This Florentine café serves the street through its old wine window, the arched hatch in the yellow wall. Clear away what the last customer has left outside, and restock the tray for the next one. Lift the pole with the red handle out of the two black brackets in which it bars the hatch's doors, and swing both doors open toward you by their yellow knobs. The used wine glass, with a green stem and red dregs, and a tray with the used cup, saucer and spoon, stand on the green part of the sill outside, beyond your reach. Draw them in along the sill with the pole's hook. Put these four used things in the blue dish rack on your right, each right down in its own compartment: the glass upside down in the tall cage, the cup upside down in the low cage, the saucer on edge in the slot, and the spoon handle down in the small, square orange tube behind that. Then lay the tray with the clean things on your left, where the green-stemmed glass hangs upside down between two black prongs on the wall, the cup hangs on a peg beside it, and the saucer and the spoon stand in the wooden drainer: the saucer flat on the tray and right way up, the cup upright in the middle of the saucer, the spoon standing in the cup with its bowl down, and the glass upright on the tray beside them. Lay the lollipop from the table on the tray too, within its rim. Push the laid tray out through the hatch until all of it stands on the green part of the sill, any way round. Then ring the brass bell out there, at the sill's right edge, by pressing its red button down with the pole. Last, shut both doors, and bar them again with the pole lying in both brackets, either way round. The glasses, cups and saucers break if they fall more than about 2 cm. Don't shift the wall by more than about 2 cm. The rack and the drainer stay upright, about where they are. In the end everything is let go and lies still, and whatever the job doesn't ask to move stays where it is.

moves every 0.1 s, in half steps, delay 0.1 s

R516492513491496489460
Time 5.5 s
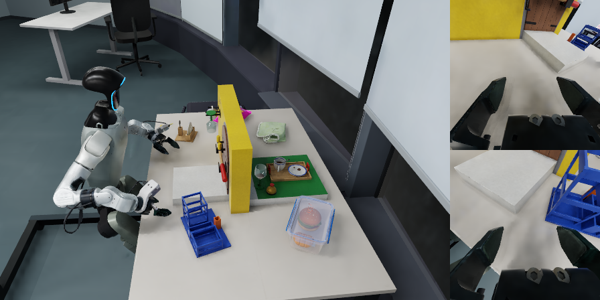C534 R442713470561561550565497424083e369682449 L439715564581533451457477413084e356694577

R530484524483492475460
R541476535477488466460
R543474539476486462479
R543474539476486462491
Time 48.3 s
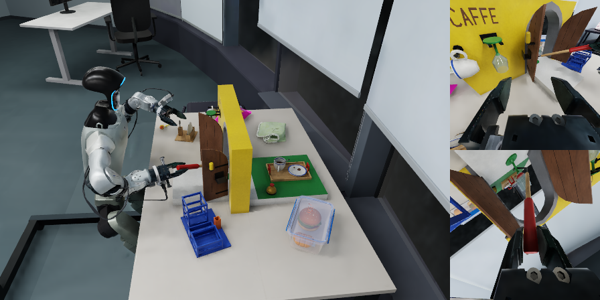C534 R461682491589500546462444573018e406656441 L451677565585526453452500412065e374685594

R445524479506482497490
R464520482503490500490
R469520480501492501490
R469520480501492501490
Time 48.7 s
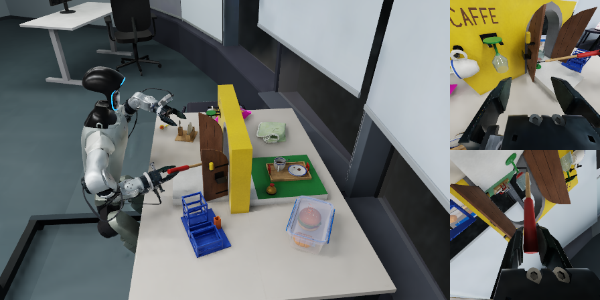C534 R454683489583495555452443566018e403656440 L451677565585526453452500412065e374685594

R464522479501492501490
R476520482
R480518483497498503490
R481518485499498504490
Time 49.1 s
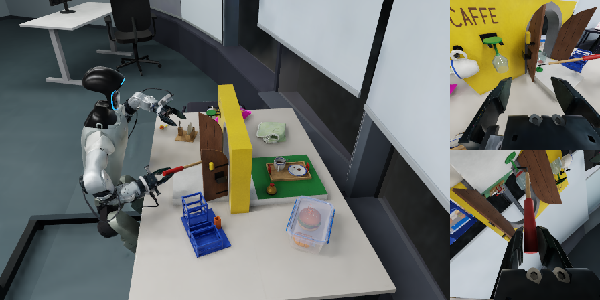C534 R449684488580492560447443563018e402657440 L451677565585526453452500412065e374685594

R479518485499498504490
R480520483499498504490
R480520483499498504490
R480520483499498504490
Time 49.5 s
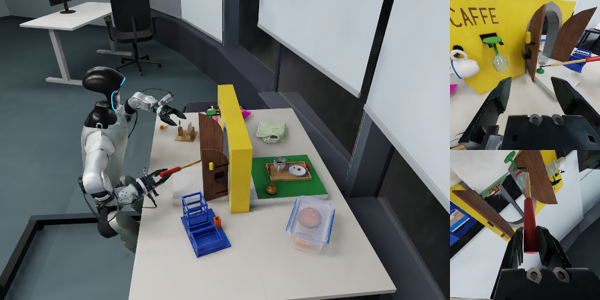C534 R447685487577490563444443560018e401657440 L451677565585526453452500412065e374685594

R483518486
R489518489499502507490
R493516490499504507490
R493516490499504507490
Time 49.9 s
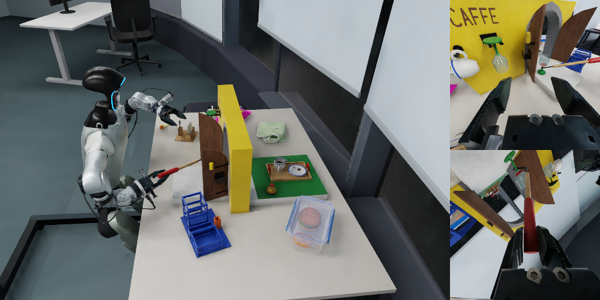C534 R445685487576489564442443559018e401657439 L451677565585526453452500412065e374685594

R494516492499504507490
R494516492497502509490
R496514493497502506490
R497510494
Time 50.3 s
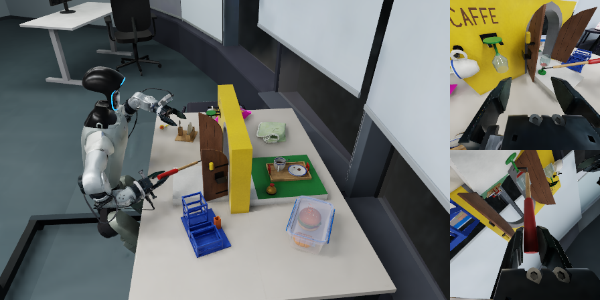C534 R445686486577491563444442560018e401657439 L451677565585526453452500412065e374685594

R499506496
hold
hold
hold
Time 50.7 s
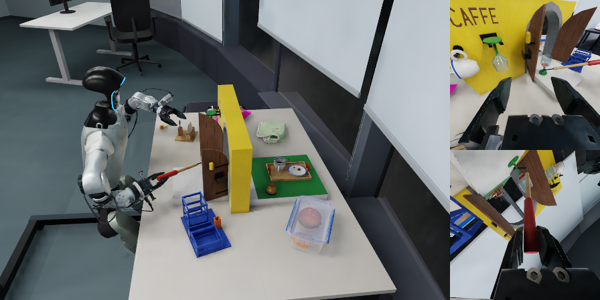C534 R444687485577492563445442560018e401657439 L451677565585526453452500412065e374685594

hold
R509502511499498499490
R517506520499496496490
R520508528499492496490 L515512476503498508500
R519506530500492494490 L532522453506496517500
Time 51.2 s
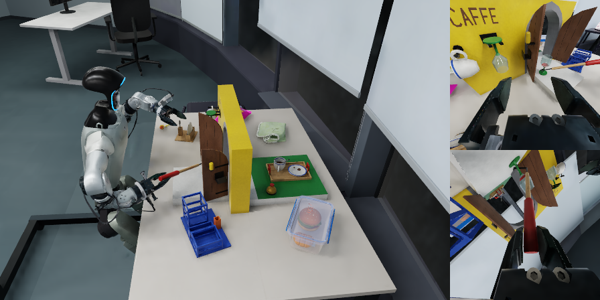C534 R447689487577492564444443560018e402659440 L452677565585526455453501412065e377685595

R519504524499494496490 L533532440506500523500
R502498521500492497490 L523548436506496523500
R487494518501492499490 L521556436504490518500
R479492519503492500490 L516552432506492514500
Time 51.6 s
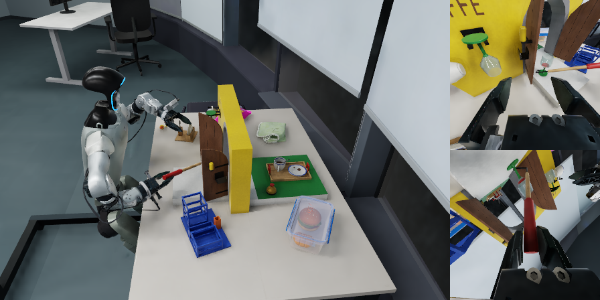C534 R448689491574492566442444558018e404661440 L458682555584536460457500410065e389684595

R472496500507496501490 L512546425503492511500
R467498485513498504490 L509540422500490511500
R470498473513502504490 L505536424499490510500
R473502459514506506490 L509536425500490514500
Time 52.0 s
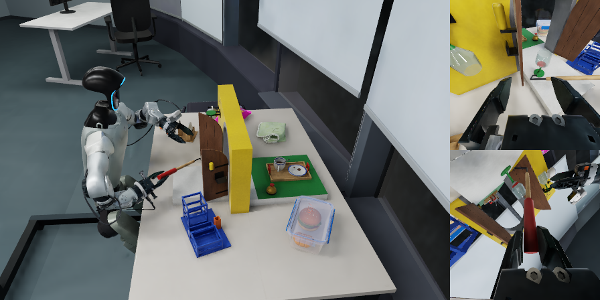C534 R442690489574490567443439554018e401661440 L461688542585540465462498407065e400689588

R470504454517506506490 L516536426503486517500
R473506451517508506490e469494492 L516532429504488518500
R476504451520508508490e470492493 L532524442512488523500
R477502449523508508490 L551512454514486525500
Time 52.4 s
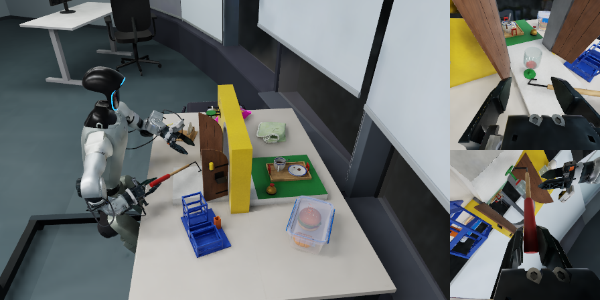C534 R436692481577488562449430550018e397661439 L465693531583549473471497404065e412690577

R487500459520506505490 L548506466514488523500
R498506467524510513490 L524510481509494514500e535472481
R507510476530514518490 L507506493503498506500e513484501
R510514476534518525490 L501496493
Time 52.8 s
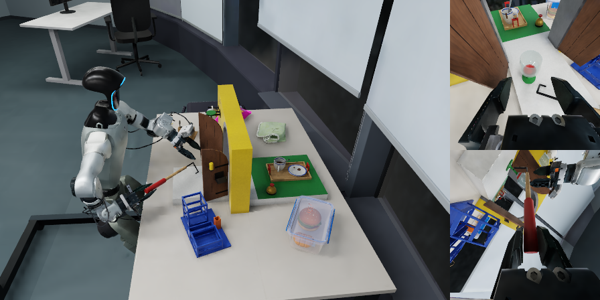C534 R435693475581485556456421542018e395660438 L471695529579559483478502403065e420686571

R511514477538518527490 L500490486
R514514480540518528490 L501486490
R514514480538518527490 L501486490
R515514484538516527490e490494499 L500490492
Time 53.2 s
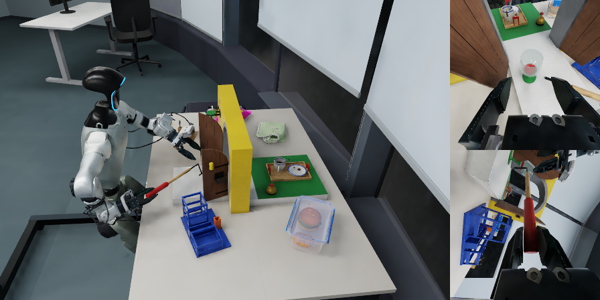C534 R437695471589487544473408528018e394660438 L471694528579559482477501403065e420686572

R518512487538516527490e490492499 L499494496
R527506493538514527490 L500496497
R534500500540514525490 L500496497
R535500507540512528490
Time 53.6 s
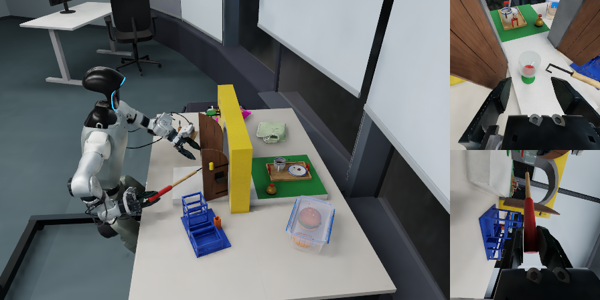C534 R441698469594493533490401510018e394659438 L471694527579558481476501403065e420685572

R538500512540512528490
R541498515538510529490
R544496518540510531490 Le501492510
R543494519537510528490 Le501492510
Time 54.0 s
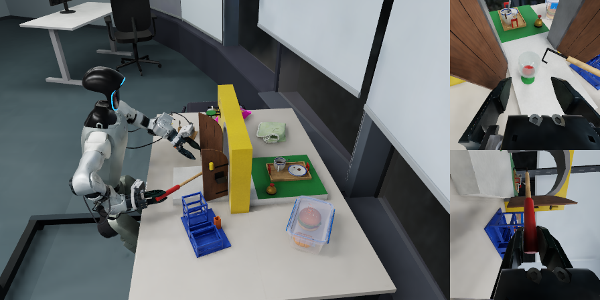C534 R447698470597504526507401489018e396656438 L471694527579558481476501403065e421685572

R538494518534508522490
R530494515528506520490
R520494511520504511490
R516492510516502510490
